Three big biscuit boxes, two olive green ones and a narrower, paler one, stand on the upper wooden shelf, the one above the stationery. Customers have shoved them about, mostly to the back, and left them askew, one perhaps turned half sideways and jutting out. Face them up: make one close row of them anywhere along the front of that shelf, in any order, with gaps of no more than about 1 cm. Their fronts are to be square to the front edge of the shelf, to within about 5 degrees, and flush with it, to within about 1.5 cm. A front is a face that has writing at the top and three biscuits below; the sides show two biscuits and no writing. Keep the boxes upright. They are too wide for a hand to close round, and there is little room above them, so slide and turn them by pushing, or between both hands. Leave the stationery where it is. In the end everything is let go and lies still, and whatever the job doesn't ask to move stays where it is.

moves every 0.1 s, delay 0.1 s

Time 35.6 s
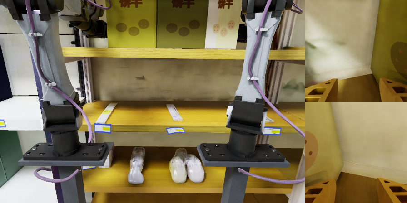C517 R595492467474525593596503526041 L452488461523516596597502476042

R493487496503498498500 L506502498499503499500
R492487496503498498500 L506502498499503499500
R493487496503498498500 L506502498499503499500
R482485497504493499500 L516502496499508498500
R471485497504488501500 L525501493499513498500
R461483495504484502500 L535501490499517497500
R451482493504479503500 L545500487499522496500
R449482489504478504500 L548500483499523496500
R447481484504477504500 L550500479499525496500
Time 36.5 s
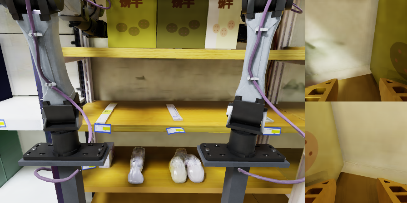C517 R595492467474525593596503526041 L452488461525516596597502475042

R448481476504477504500 L550500472498524496500
R449481467504478505500 L550501465498524496500
R450481456504478505500 L549501455499524496500
R450481447504478505500 L550501445499525496500
R449480443505477504500 L550501441499525496500
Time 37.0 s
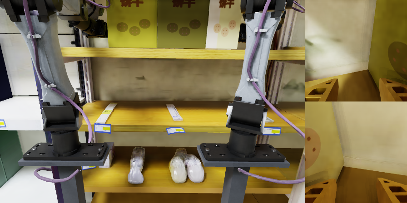C517 R596492462477525594597504523041 L453488456526516595596501473042

R448481442505476505500 L549501441499525496500
R446481456505474505500 L547501454499524496500
R444482456505473506500 L546501454499524496500
R442482454505472507500 L545501453499524496500
R441483458505472507500 L544501457500524496500
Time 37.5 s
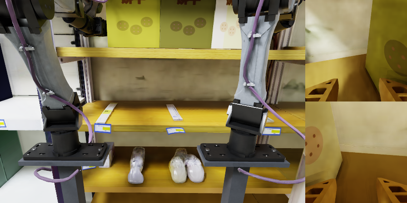C517 R599491449483524595599503517040 L455487444528516595596500472042

R441482454505472507500 L543502454499524497500
R440483452506471508500 L541502453500523497500
R439483458506471508500 L541502458500523497500
R440482455506472509500 L540502455500523497500
R440482454507472509500 L538503454500523497500
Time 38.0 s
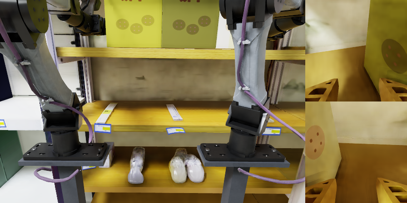C517 R600490437487524596599502513040 L457487434529516594596500471041

R439482461507472509500 L538503459500523497500
R441481458508474509500 L537503456500522497500
R443481457508475510500 L537504454499522497500
R443481460509474510500 L537504458499522497500
R442482468509474510500 L536505463499522497500
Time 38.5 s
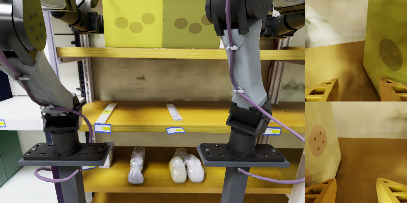C517 R601489426490523597599501510040 L458486424529515594595500470041

R454485482507478508500 L526506479499515498500
R464488488506482506500 L519507488499510499500
R466488490505484505500 L517507491500508499500
R473489492504486504500 L511508493500504500500
R479491494503489502500 L507508495499502500500
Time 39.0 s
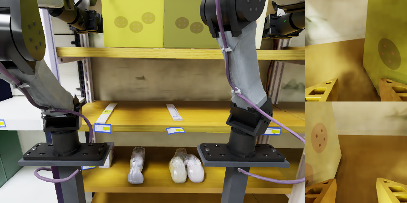C517 R602489422490523597599501511041 L458486421529515595596500471041

R484491495503490502500 L504508497499500500500
R487492496503492502500 L502509498499499500500
R489493496502493502500 L500509499499498500500
R492494496502494502500 L498509500499498500500
R495494497502494502500 L496509500
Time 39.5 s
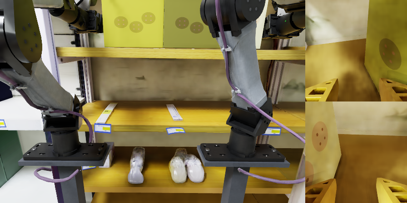C517 R602489422489523597599499511041 L457486421527515595596502473042

R498494497501495502500 L494509500499497500500
R500494497501495501500 L492509500499496500500
R500493497501496500500 L492509500499497500500
R500492496502497500500 L493509500499497500500
R499492496 L494508500499497500500
